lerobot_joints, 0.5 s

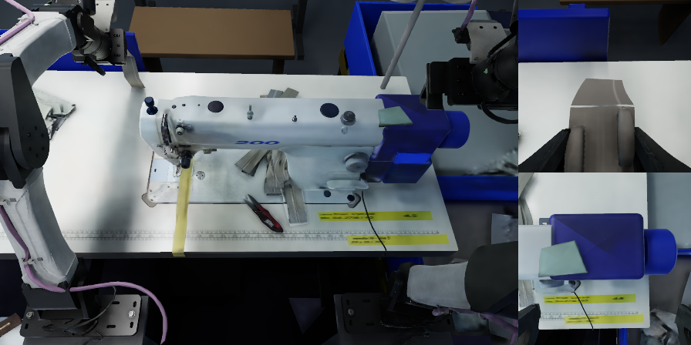R joints -14 75 91 -79 -5 -12, 276 -337 318, 47 -2 -88, -1 -100 2, 90. L joints 1 114 94 -31 1 1, 528 290 172, 62 -1 -79, 0 -100 1, 39. Camera -134 -1 758, 52 -4 -85, -2 -100 4
{"right_j1.pos": -13.8, "right_j2.pos": 75.0, "right_j3.pos": 91.4, "right_j4.pos": -79.0, "right_j5.pos": -5.1, "right_j6.pos": -12.0, "right_grip.pos": 100, "left_j1.pos": 0.7, "left_j2.pos": 114.0, "left_j3.pos": 93.7, "left_j4.pos": -31.4, "left_j5.pos": 0.8, "left_j6.pos": 0.6, "left_grip.pos": 44}

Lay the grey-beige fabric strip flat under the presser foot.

{"right_j1.pos": -13.8, "right_j2.pos": 75.0, "right_j3.pos": 91.4, "right_j4.pos": -79.0, "right_j5.pos": -5.1, "right_j6.pos": -12.0, "right_grip.pos": 100, "left_j1.pos": 1.0, "left_j2.pos": 98.9, "left_j3.pos": 68.7, "left_j4.pos": -17.6, "left_j5.pos": 1.0, "left_j6.pos": 0.6, "left_grip.pos": 38}
